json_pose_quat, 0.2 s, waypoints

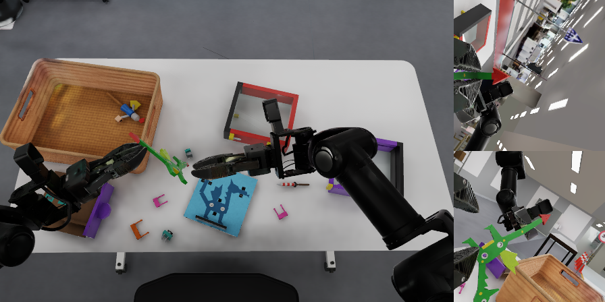R 388 57 179, -18 98 -9, 56 3 -83, 48. L 419 171 214, 48 -86 14, -78 -35 52, 9. Camera 146 -6 872, 39 -1 -92, 2 -100 2
{"right": {"position": [0.388, 0.057, 0.179], "rotation": [0.660, -0.683, -0.279, -0.138], "gripper": 0.048}, "left": {"position": [0.419, 0.171, 0.214], "rotation": [0.548, 0.633, -0.163, 0.521], "gripper": 0.009}}

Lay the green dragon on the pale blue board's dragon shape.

{"right": {"position": [0.387, 0.056, 0.178], "rotation": [0.665, -0.668, -0.296, -0.157]}, "left": {"position": [0.416, 0.167, 0.217], "rotation": [0.555, 0.631, -0.171, 0.514], "gripper": 0.000}}
